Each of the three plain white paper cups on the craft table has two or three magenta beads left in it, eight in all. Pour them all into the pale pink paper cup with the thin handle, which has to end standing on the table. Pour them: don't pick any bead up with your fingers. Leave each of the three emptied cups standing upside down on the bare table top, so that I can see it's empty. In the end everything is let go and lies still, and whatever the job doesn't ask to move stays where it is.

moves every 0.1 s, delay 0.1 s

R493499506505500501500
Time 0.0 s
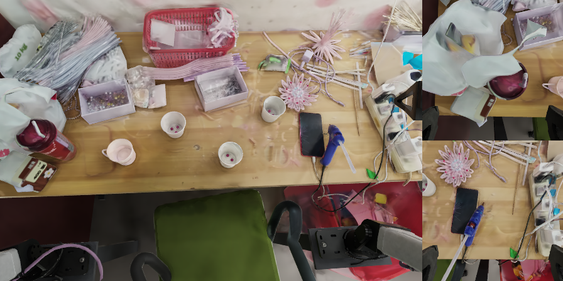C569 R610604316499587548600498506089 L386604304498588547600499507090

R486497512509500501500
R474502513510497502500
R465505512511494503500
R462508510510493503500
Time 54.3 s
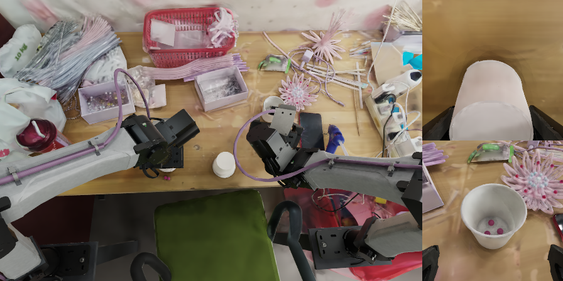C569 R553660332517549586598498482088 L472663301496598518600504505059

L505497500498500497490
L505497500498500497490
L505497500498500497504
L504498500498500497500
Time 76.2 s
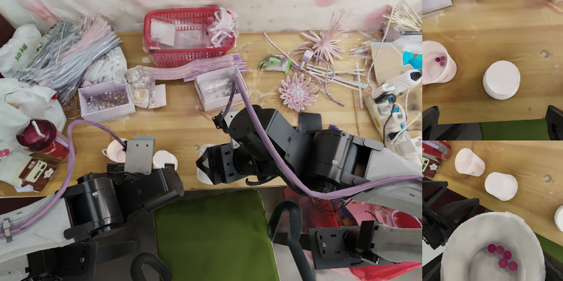C569 R503622291438576518576554537056 L467642290499579562600502499089

R474499519483490507500 L498474496521498497500
R466508512482489507500 L499472495523499496500
R458515504480488507500 L501470494524499496500
R462519496482488506500 L499474496521499496500
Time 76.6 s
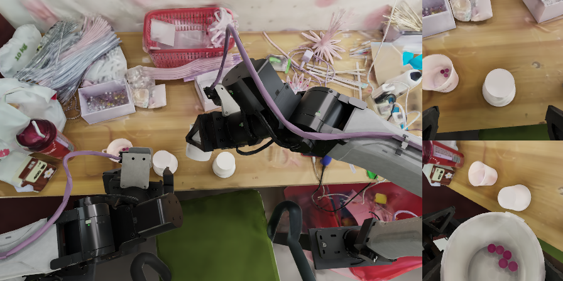C569 R496619300432573507571563531056 L467636287501566575600502496089

R461523493480489505500 L501474497521499495500
R460523492480490506500 L500476498521499495500
R460519494481491506500 L501477497520500495500
R464522494483492505500 L501481496518500495500
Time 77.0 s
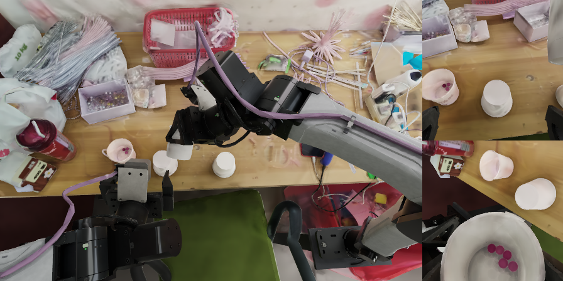C569 R485624301429570492567570525056 L468632284504552585600502494089

R468520494486492505500 L499485497515500496500
R471518495488493505500 L498488497513500497500
R474516496489493505500 L498490498511500498500
R477516496490494504500 L499489498509500498500
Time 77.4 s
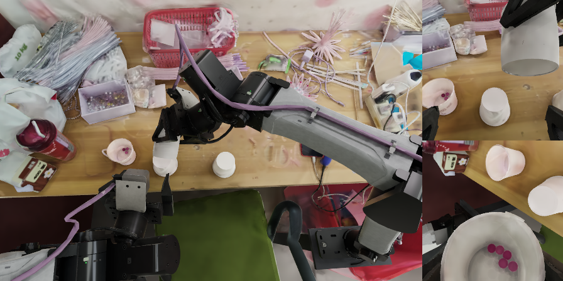C569 R478628302428567483564574519055 L468630283506541591600502492089

R481515495492494504500 L499490499507500498500
R484515495493494503500 L498492499506500499500
R485515496493494503500 L497494498506500499500
R484515497494494503500 L497495498505501500500
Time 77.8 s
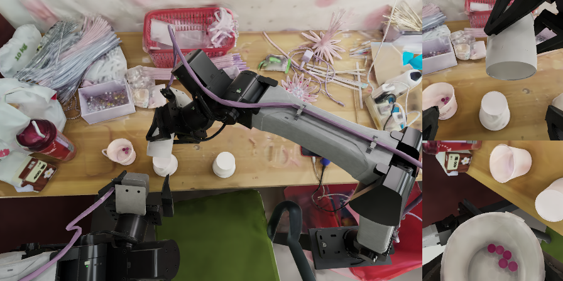C569 R474629302427565480563576517055 L468630282507537593600502492089

R484517496493495503500 L498495497505501500500
R486518495493495502500 L498495498505500500500
R488516494494495502500 L498494499504500499500
R489514494495495502500 L498494499503500499500
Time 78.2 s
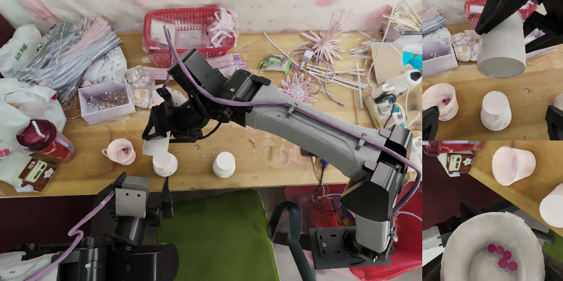C569 R472630303427564478562577516055 L468630281507535594600504491089

R491512494495495502500 L498495500503500499500
R491512494495495502500 L498494500503500499500
R492513493495495502500 L498494500503500499500
R492515493495495501500 L499494500
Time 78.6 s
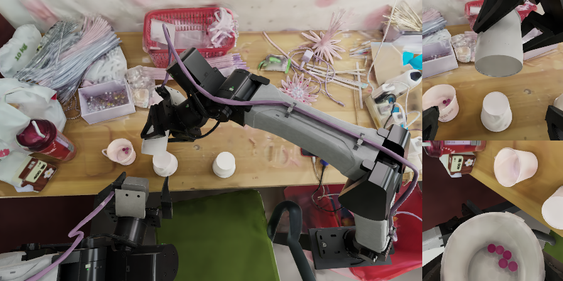C569 R471630303426564478562577516055 L468630281507534594600504491089

R494514494496495501500 L500496500
R495508495497496501500 L500498500
R497499496499497502500
R498494498501498503500
